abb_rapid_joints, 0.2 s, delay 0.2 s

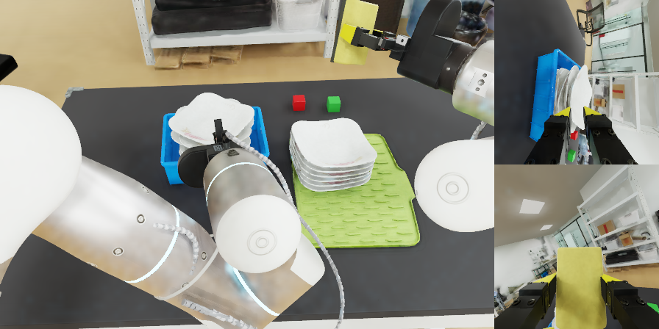R joints 25 -37 -5 121 -12 129 -6, 709 -159 347, 77 63 -7, 55 -72 -41, 56. L joints -26 -80 11 104 -48 163 -55, 682 81 140, 89 17 -43, 42 8 90, 17. Camera 91 32 686, 70 0 -71, -3 -100 -3
T_ROB_R: MoveAbsJ [24.8,-37.4,-5.4,120.8,-12.0,129.3,-5.8], vmax, fine, tool0;
T_ROB_R: g_MoveTo 56.2;
T_ROB_L: MoveAbsJ [-26.4,-79.7,11.1,103.8,-47.9,163.5,-54.6], vmax, fine, tool0;
T_ROB_L: g_MoveTo 16.7;

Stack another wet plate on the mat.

T_ROB_R: g_MoveTo 15.3;
T_ROB_L: MoveAbsJ [-25.8,-80.3,11.5,102.5,-47.7,163.0,-54.4], vmax, fine, tool0;
T_ROB_L: g_MoveTo 16.4;
